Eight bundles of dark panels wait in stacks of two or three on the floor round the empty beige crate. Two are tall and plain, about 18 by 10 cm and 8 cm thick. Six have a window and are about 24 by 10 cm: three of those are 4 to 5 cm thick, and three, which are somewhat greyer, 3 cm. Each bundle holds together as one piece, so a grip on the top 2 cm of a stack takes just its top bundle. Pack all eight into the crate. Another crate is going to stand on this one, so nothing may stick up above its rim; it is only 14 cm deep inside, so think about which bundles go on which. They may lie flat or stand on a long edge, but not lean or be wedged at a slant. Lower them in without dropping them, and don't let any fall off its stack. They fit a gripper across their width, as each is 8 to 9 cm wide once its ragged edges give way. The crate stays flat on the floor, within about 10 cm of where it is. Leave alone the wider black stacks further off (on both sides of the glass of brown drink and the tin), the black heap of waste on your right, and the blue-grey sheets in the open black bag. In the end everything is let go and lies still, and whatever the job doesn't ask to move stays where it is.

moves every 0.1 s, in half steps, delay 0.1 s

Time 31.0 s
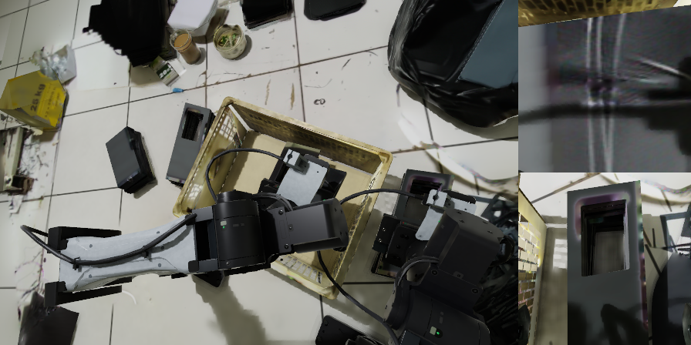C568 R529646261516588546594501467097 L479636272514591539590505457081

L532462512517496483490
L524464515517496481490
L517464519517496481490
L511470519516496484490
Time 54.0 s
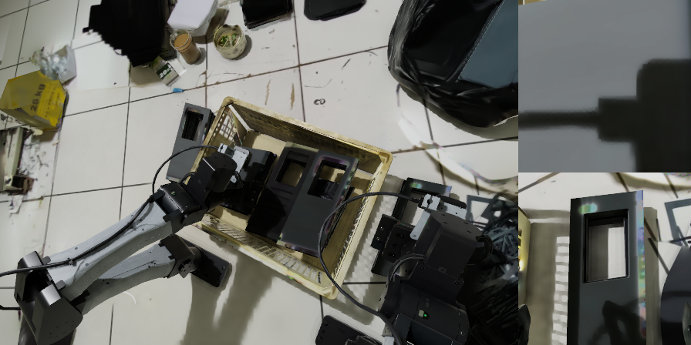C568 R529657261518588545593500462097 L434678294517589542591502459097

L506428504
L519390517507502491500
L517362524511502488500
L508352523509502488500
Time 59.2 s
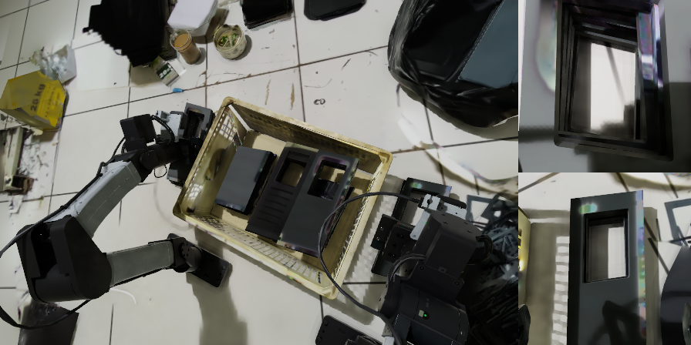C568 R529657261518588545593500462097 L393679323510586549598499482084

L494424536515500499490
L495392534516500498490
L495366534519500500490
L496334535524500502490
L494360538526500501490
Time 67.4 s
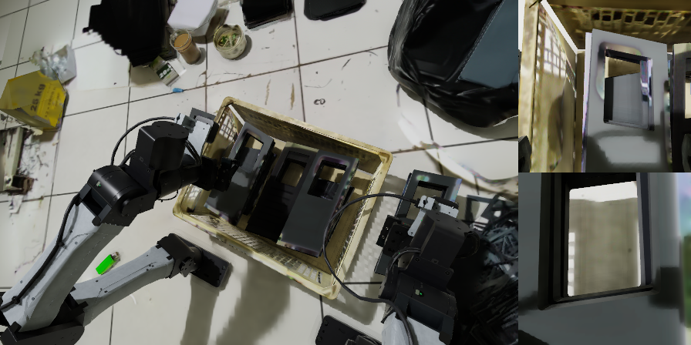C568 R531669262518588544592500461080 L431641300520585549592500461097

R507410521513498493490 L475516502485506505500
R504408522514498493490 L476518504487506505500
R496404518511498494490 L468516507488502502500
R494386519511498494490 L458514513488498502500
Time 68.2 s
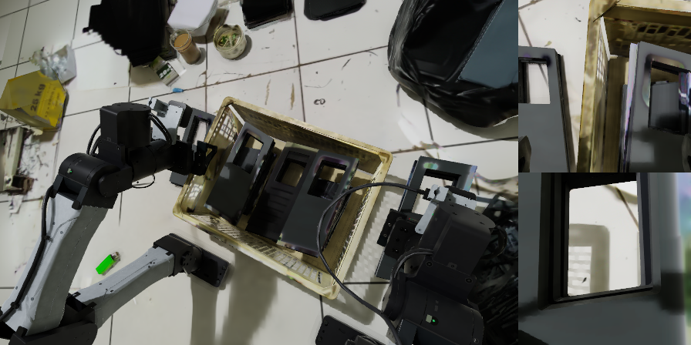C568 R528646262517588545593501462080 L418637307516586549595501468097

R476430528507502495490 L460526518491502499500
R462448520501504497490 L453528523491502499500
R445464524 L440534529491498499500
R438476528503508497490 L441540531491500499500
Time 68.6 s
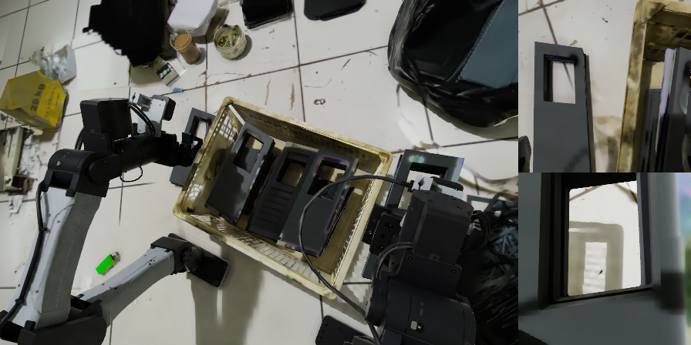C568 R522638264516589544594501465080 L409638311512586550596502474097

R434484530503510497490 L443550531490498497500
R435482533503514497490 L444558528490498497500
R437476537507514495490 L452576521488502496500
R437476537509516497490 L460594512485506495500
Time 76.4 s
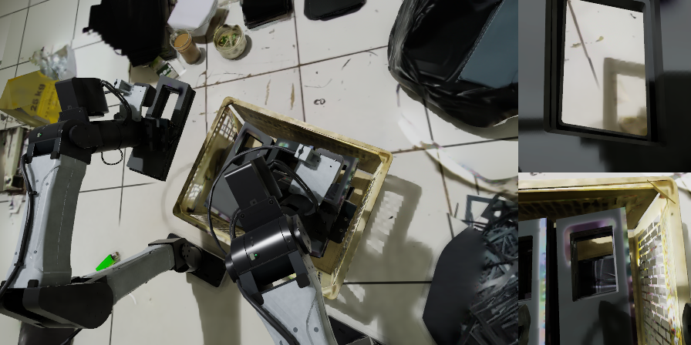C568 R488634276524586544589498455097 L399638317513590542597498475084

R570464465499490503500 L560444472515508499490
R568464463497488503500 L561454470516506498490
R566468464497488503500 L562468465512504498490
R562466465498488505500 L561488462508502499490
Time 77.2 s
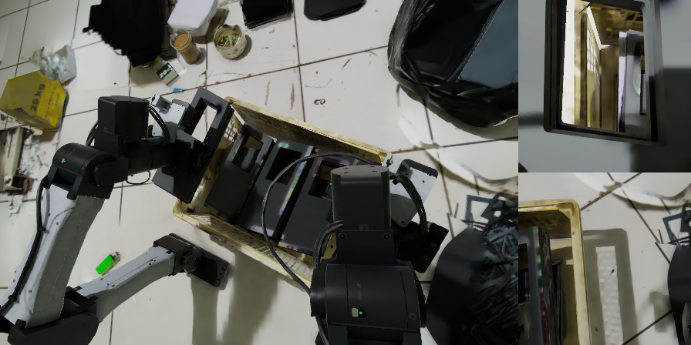C568 R515626266526588540588496452097 L422637304519589541591499459084

R555442474508482504500 L554510466508502497490
R553442477508482504500 L551516469508496497490
R548446479510482503500 L546520473508492497490
R526458489508482504500 L528512484508490497490
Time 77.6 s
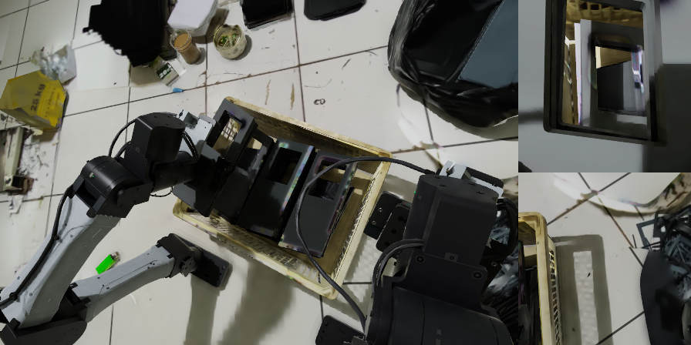C568 R528620261526588540587496451097 L433642297521589540589500454084

R519466493506480504500 L509508497508488497490
R520470495506482504500 L502502506509488497490
R522470496508486504500 L499504504508492497490
R514470497508486504500 L501502502507494495490
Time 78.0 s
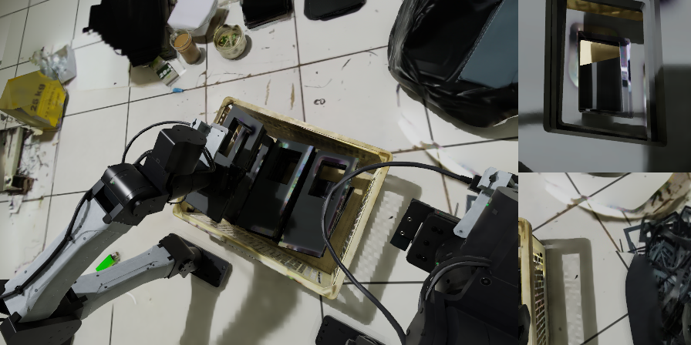C568 R535616259525588541588496453097 L436646295520589541590500456084

R504474501508486504500 L499496504507496495490
R503476501508488504500 L501490504507496495490
R503476501508490504500 L501486504507498495490
R504476501508490504500 L499484504507498495490
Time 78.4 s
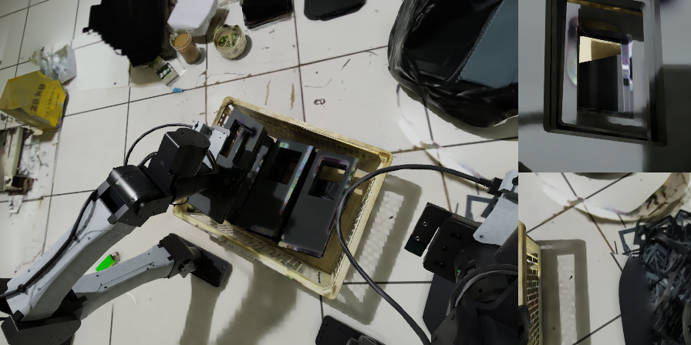C568 R538615258524588541589496455097 L436648295519589541590500457084

R504476501508490504500 L499484504508498497490
R504476501508490504500 L499484504508498497490
R501476502508492504500 L501488504506498498490
R495480504508492504500 L501490504
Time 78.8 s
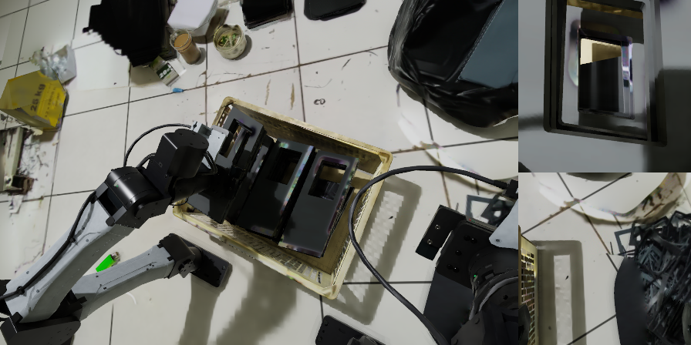C568 R541614257524588541590496456097 L436647295520588543590500457084

R491482503508492504500 L501494504
R491482503508492504500 L501494504
R491482503508494504500 L501494502
R491482505508494504500 L503494501
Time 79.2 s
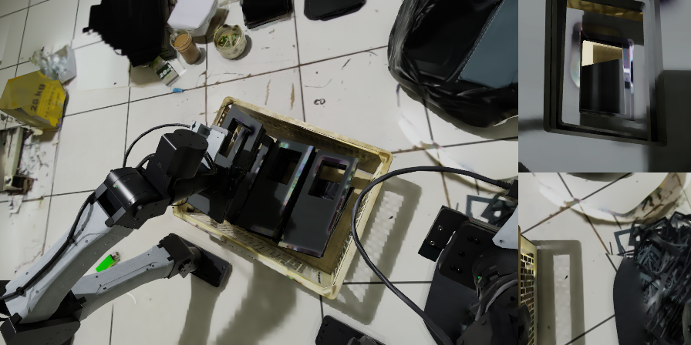C568 R541613257523588542590497456097 L435647295520588544591501458084

R493486505508494504500 L503494501
R494492502505496502500 L503494501
R496496501 L503494501
R496498501 L501494502
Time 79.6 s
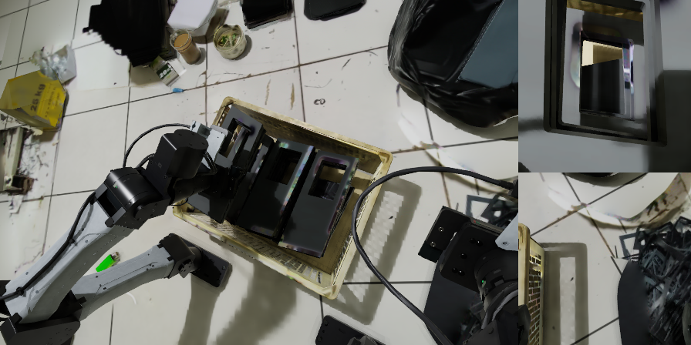C568 R540612257521587545591499458097 L435647295519588544591501458084

R499498498 L501494502
L503494501
L503494501
L501496502
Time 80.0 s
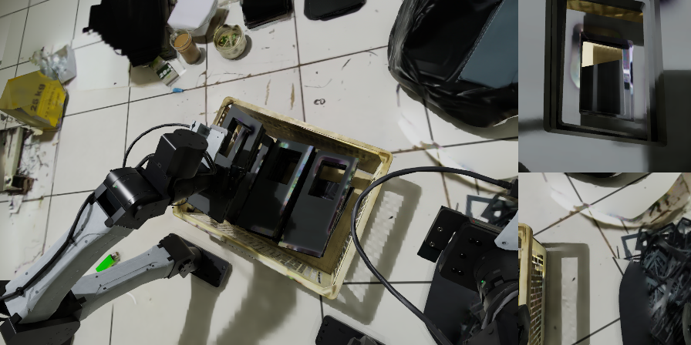C568 R540612258520587545591500459097 L436646295520588544591501458084

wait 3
L499514498
L499526496501500497490
L499546492
L491572482
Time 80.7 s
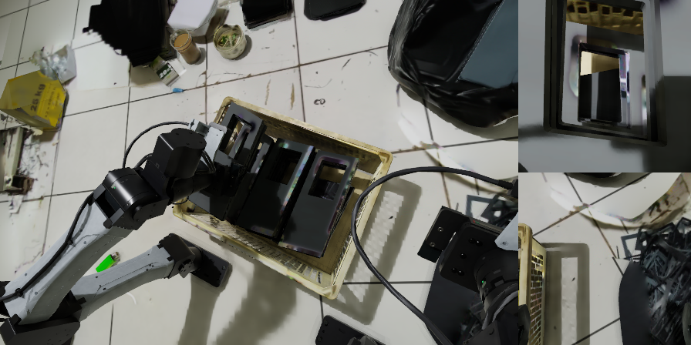C568 R540612258521587545591500459097 L437645296522585547591499458084

L490580482491500505490
L490574484492500507490
L491556486493500505490
L491548486495500504490
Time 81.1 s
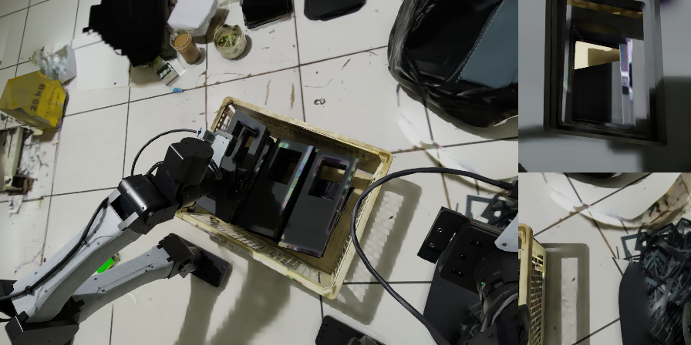C568 R540611257521587546591500459097 L437653295523586547591499458084

L492538488495500504515
L492532488495500504515
L492528490495500504513
L490528489493500505500
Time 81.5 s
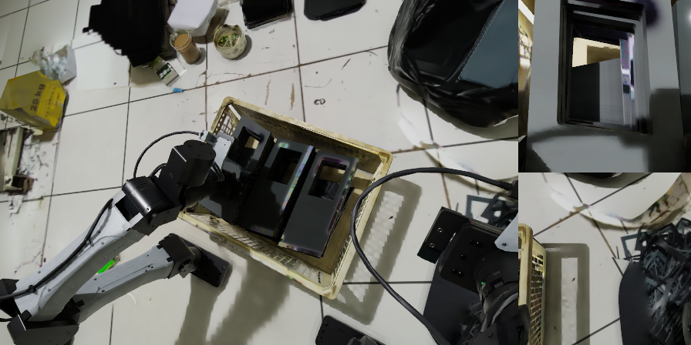C568 R540611257521587546591500459097 L437655295523585547591499458097

L489530487494500506500
L489530487494500506500
L495506491495500504500
L499476498
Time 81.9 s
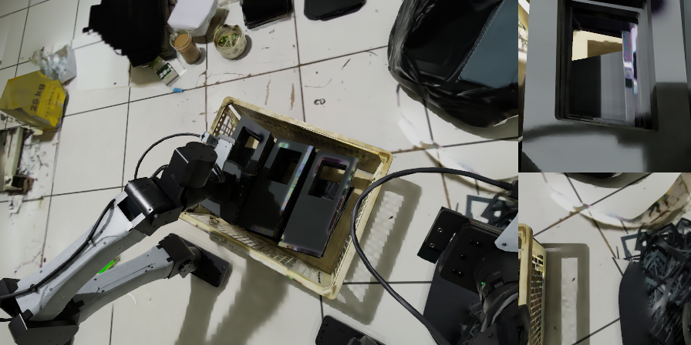C568 R540611257521587546591500459097 L436657295522586546591499458097

L503452501
L510428509500500500500
L505404513
L499392515
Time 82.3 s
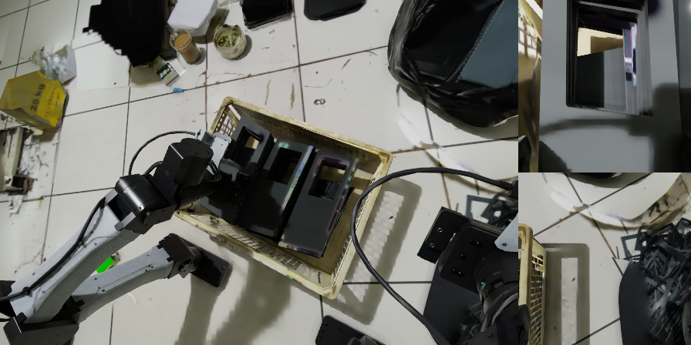C568 R540611257521587546591500459097 L435651293519588543591501458097

L492388524
L481396530
L478426527
L482450521501506496500
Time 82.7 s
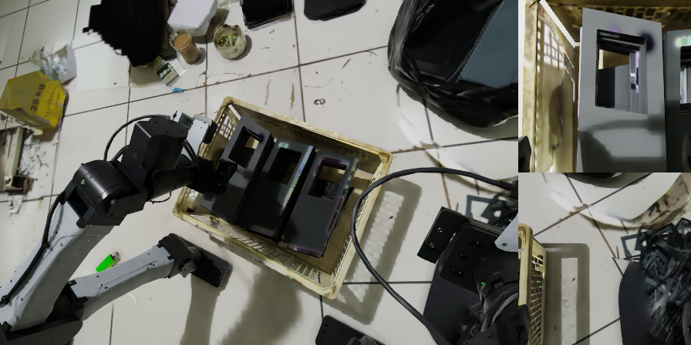C568 R540611257521587546591500459097 L432634296518588545592501460097

L493474511499508496500
L501484504499508496500
L507488502497508499500
L505488502
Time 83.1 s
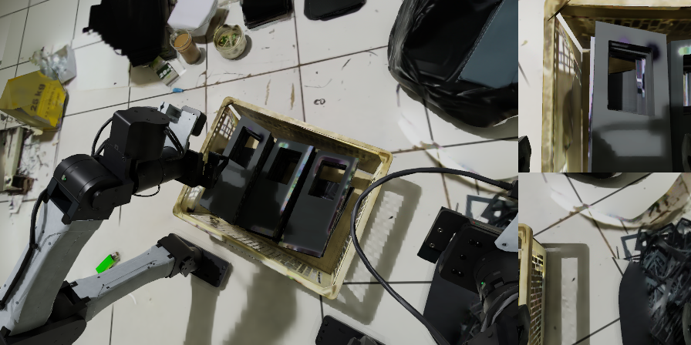C568 R540611257521587546591500459097 L430631298519587545591501460097

L503488503
L503488503
L503490503
L503496501
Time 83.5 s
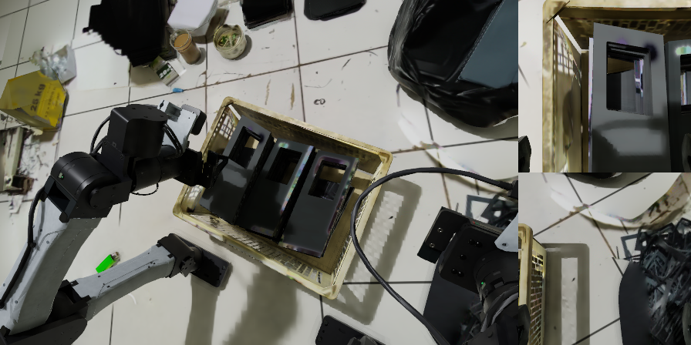C568 R540611257521587546591500459097 L430630298520587544591501458097

hold
hold
hold
hold
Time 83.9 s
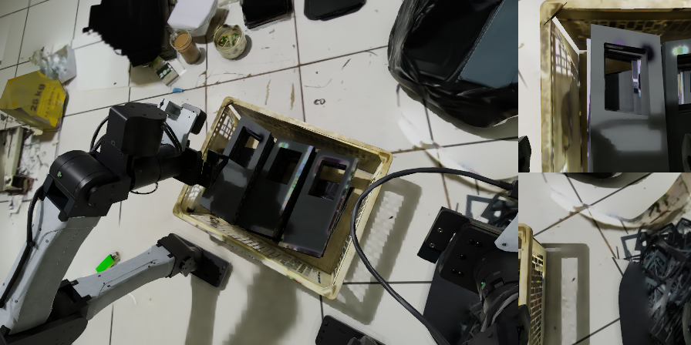C568 R540611257521587546591500459097 L430630298521588544590500457097

hold
hold
hold
hold
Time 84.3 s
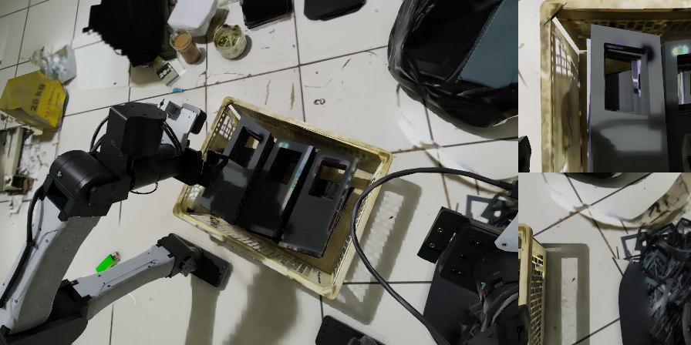C568 R540611257521587546591500459097 L430630298521588544590500457097

hold
hold
hold
hold
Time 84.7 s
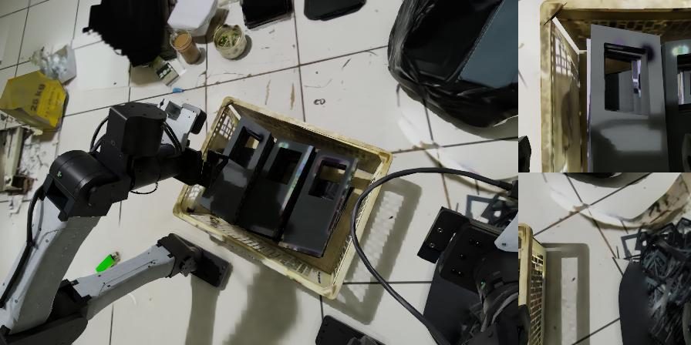C568 R540611257521587545591500459097 L430630298521588544590500457097

hold
hold
hold
hold
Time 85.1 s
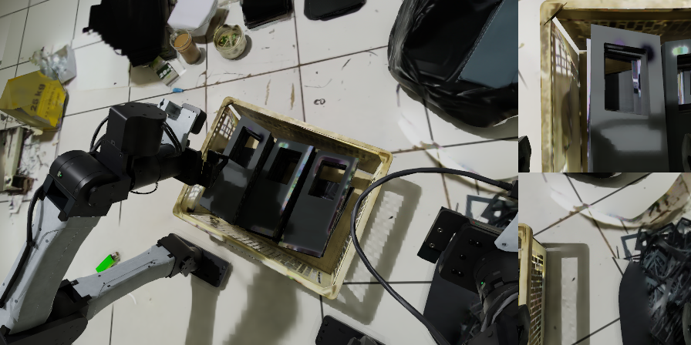C568 R540611257521587545591500459097 L430630298521588544590500457097

done
